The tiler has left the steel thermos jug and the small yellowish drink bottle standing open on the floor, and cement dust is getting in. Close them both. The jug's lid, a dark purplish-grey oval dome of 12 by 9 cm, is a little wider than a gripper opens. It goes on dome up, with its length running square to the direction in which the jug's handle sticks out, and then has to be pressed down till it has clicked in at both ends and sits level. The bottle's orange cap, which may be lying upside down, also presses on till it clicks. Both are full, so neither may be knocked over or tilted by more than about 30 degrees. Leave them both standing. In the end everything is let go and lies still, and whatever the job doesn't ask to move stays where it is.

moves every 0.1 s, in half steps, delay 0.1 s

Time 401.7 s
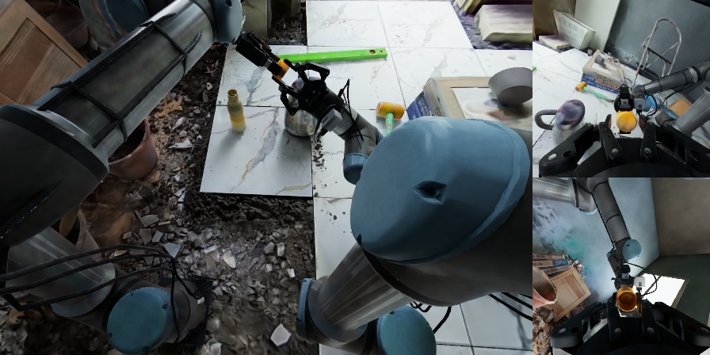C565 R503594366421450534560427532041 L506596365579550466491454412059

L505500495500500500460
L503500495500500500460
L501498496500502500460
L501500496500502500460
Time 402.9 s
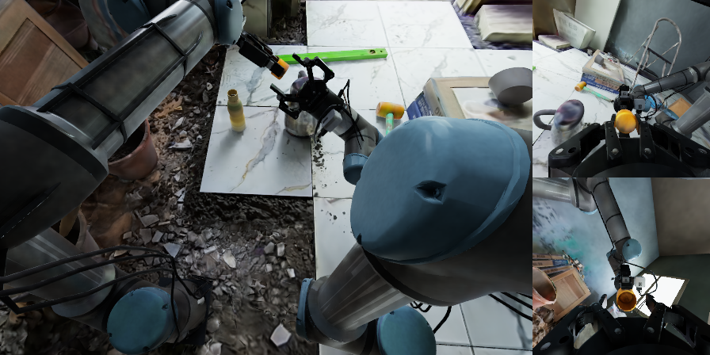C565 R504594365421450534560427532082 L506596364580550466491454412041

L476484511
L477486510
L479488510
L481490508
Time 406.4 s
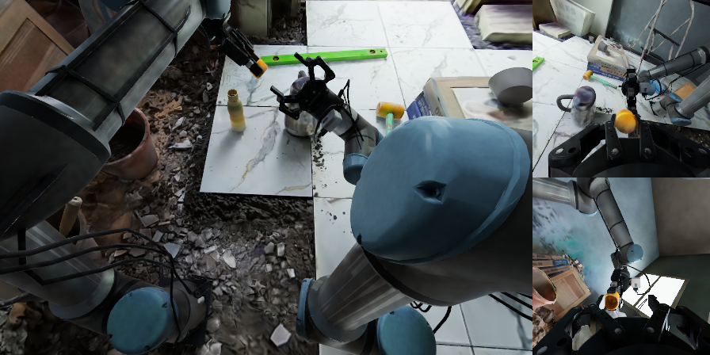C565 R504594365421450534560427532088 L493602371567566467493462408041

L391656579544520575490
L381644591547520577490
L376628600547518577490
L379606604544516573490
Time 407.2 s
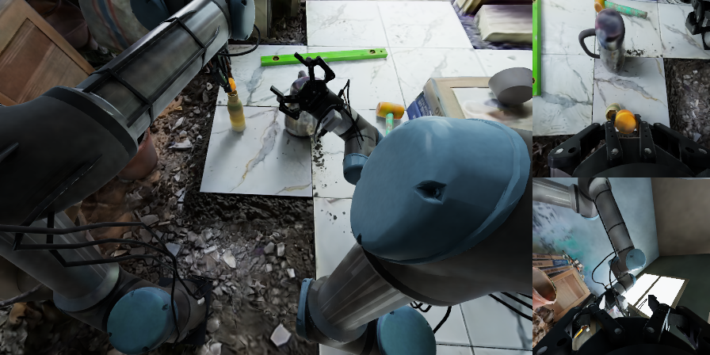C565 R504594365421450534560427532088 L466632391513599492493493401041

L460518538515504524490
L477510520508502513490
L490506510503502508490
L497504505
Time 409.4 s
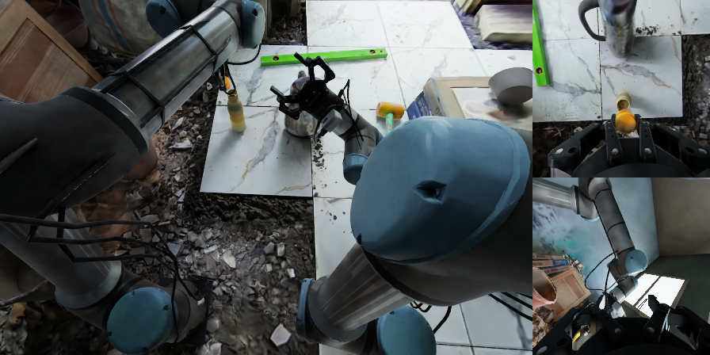C565 R504594365421450534560427532088 L462636397500600499491499400041

L531522500
L523524502
L516526501
L510526500
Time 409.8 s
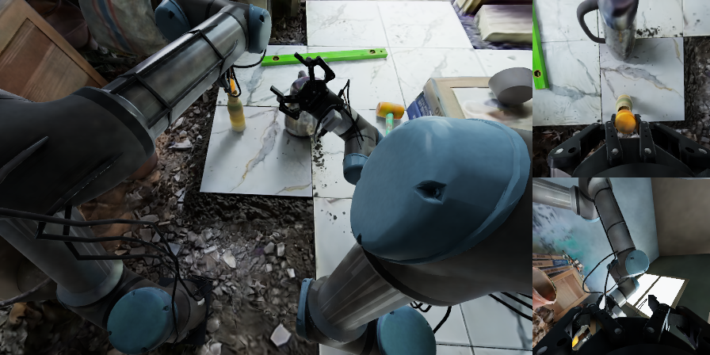C565 R504594365421450534560427532088 L466639397500600499491499400041

L506528501
L502530502
L502530502
L500532502
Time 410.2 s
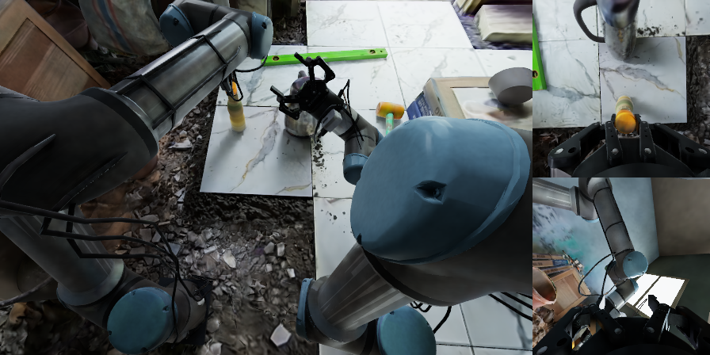C565 R504594365421450534560427532088 L467642397500600499491499400041

L500532500
L500532500
L500532500
L500530502
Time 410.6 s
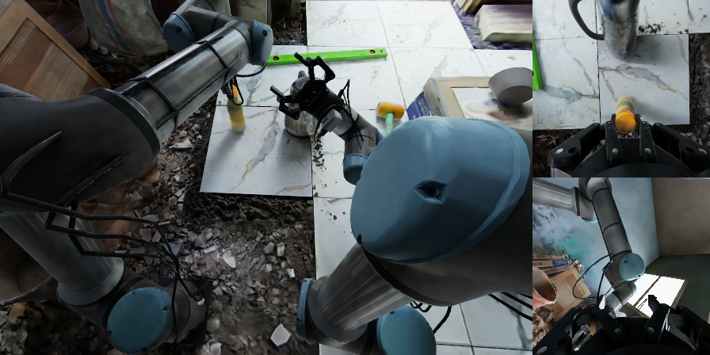C565 R504594365421450534560427532088 L467646397500600499491499400041

L500528502
L500522502
L500522500
L500518498
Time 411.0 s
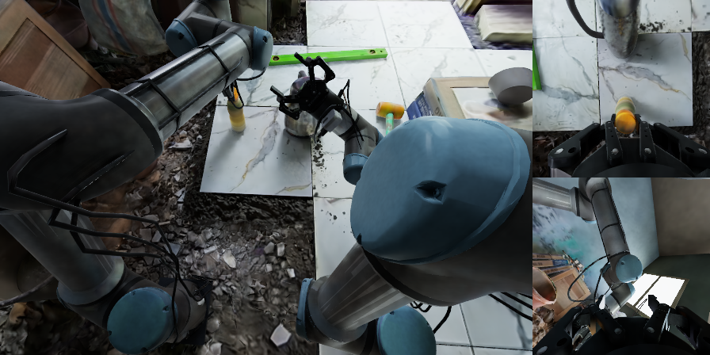C565 R504594365421450534560427532088 L467648398500600500491500400041

L500510500
L500510498
L499510496
L499510496498498500540
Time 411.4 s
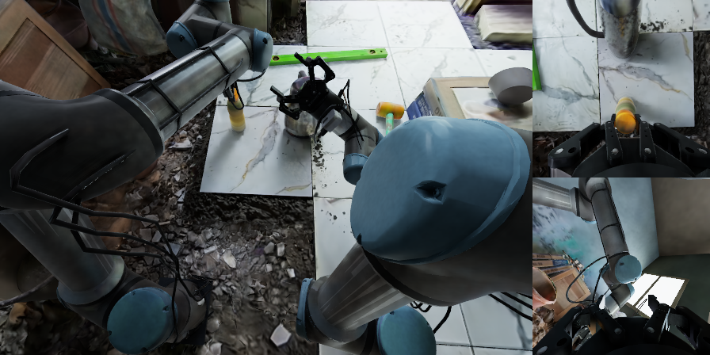C565 R504594365421450534560427532088 L467649398500600500491500400041

L499508496498498500540
L497504496498500500540
L497500496498500500540
L498488498500500500540
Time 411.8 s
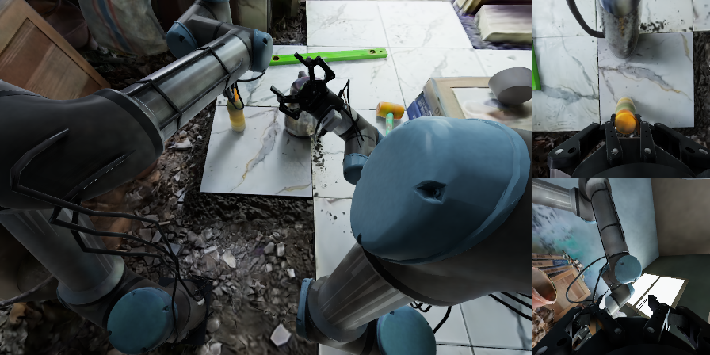C565 R504594365421450534560427532088 L467649398500600500491500400042

L500472500500500500530
L500460502502500500515
L500450502502500500507
L500446502502500500506
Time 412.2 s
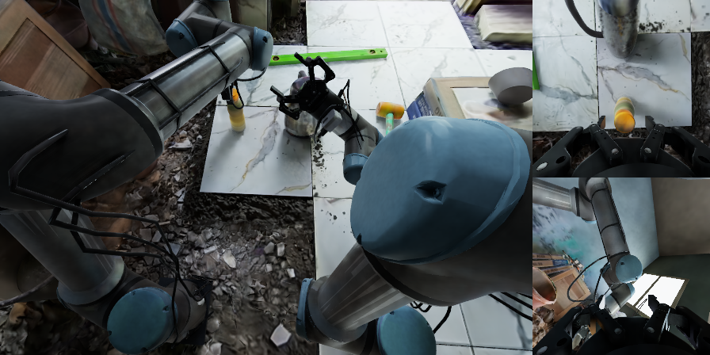C565 R504594365421450534560427532088 L467648397500600499491499400084

L501444504
L501444504
L501452504
L500464502
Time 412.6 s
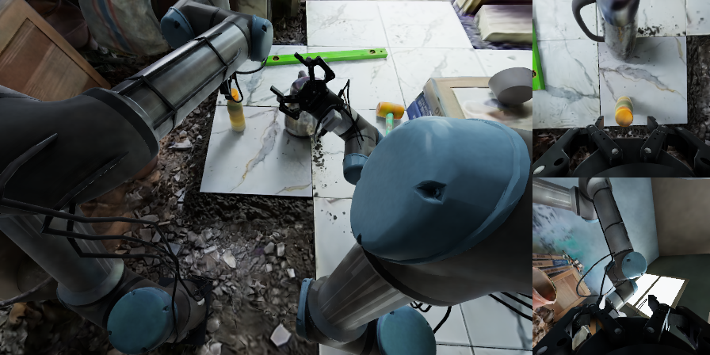C565 R504594365421450534560427532088 L467642397500600499491499400088

L500476502
L500484502
L500488502
L500490502
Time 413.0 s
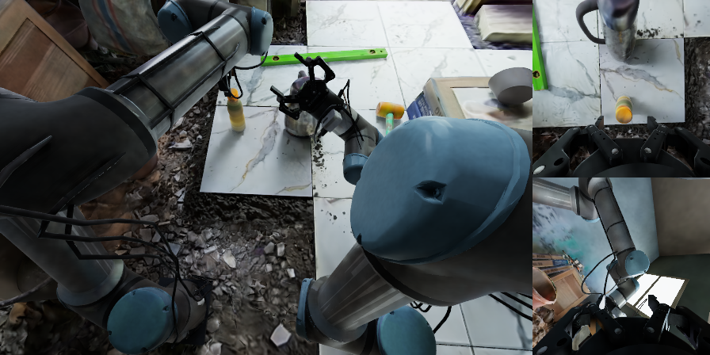C565 R504594365421450534560427532088 L467639397500600499491499400088

L500492502
L500494502
hold
hold
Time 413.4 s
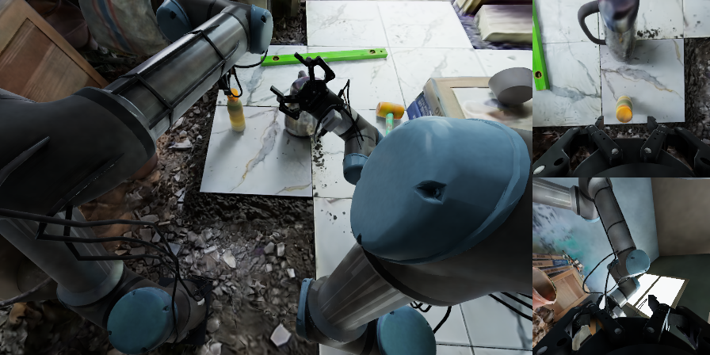C565 R504594365421450534560427532088 L467638397500600500491500400088

hold
hold
hold
hold
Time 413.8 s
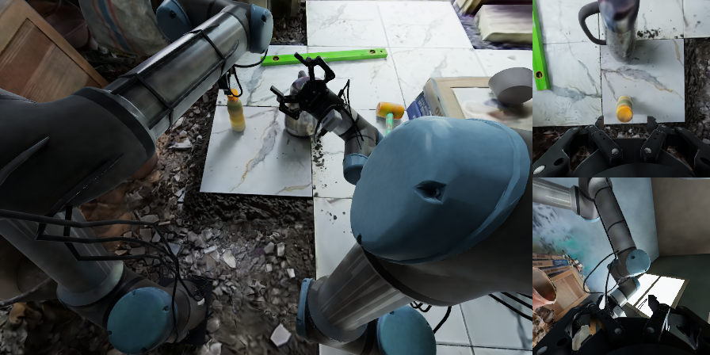C565 R504594365421450534560427532088 L467638398500600500491500400088

hold
hold
hold
hold
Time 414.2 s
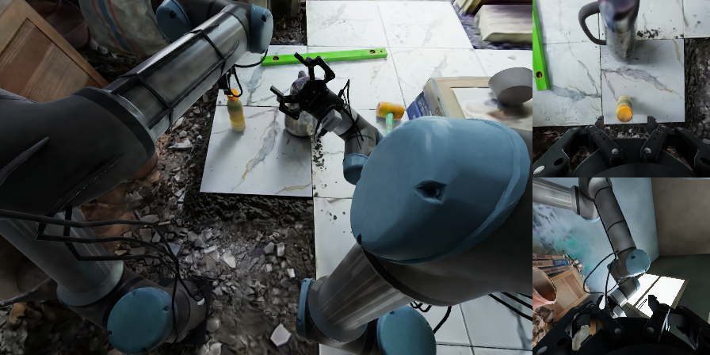C565 R504594365421450534560427532088 L467638398500600500491500400088

hold
hold
hold
hold
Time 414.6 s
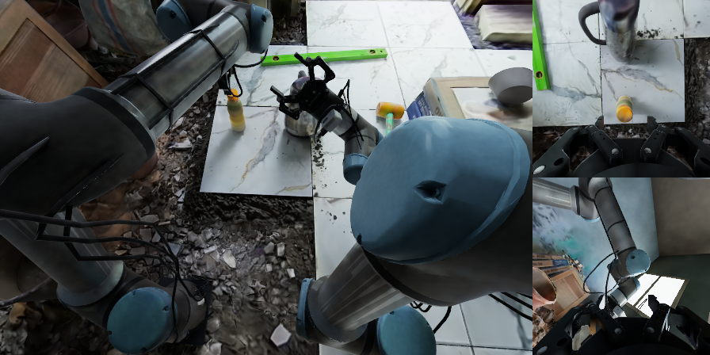C565 R504594365421450534560427532088 L467638398500600500491500400088

done
